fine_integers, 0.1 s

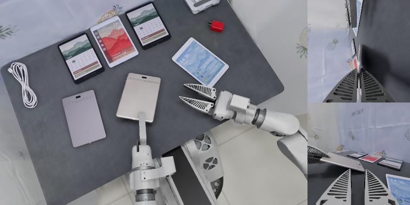R 285 -125 66, 71 68 -15, 69 -72 0, 39. L 267 56 76, 89 -32 -32, -27 19 -95, 8. Base. Camera 168 54 774, 18 -8 -98, -41 -91 0
28490,-12467,6568,-19243,-7737,-16539,3889,26729,5609,7559,-11311,17634,-11975,759,0,0,0

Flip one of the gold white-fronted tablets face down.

28316,-12766,6437,-19242,-7736,-16539,4020,26620,5487,7169,-11160,17701,-11844,0,-17,8,-1
